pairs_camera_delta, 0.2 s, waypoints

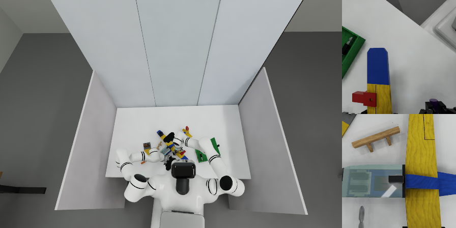R 55 313 1472, 3 46 89, 75 -59 28, 48. L -1 389 1443, 33 38 86, -66 74 -8, 12. Camera 1522, -2 -46 -89

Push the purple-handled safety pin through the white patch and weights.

R: position x=+0 y=+0 z=+0 grip=-44 | L: position x=-4 y=-1 z=+0 rotation rx=+0.2 ry=+0.8 rz=+1.0 grip=-12
